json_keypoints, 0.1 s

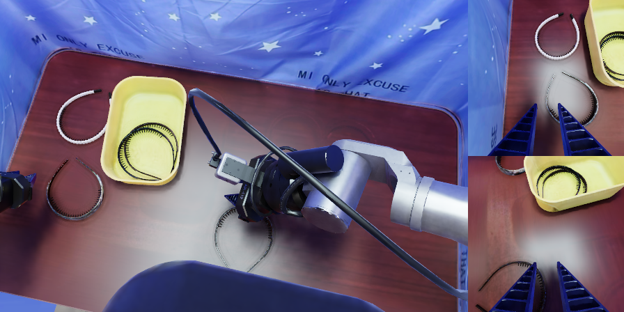R 332 38 91, 5 63 -78, 99 -11 -2, 31. L 269 430 119, 56 4 -83, 6 -100 0, 32. Camera 141 -9 878, 31 7 -95, 21 -98 0
{"right": {"points": [325.3, -36.9, 184.6, 306.0, 41.1, 91.9, 357.0, 35.7, 90.8]}, "left": {"points": [201.6, 425.7, 218.1, 270.7, 404.2, 119.0, 267.5, 455.9, 119.1]}}

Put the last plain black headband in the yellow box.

{"right": {"points": [320.6, -83.0, 192.1, 296.7, -13.2, 93.9, 348.8, -15.1, 93.7]}, "left": {"points": [201.8, 425.6, 218.1, 270.8, 404.0, 118.9, 267.6, 455.8, 119.0]}}
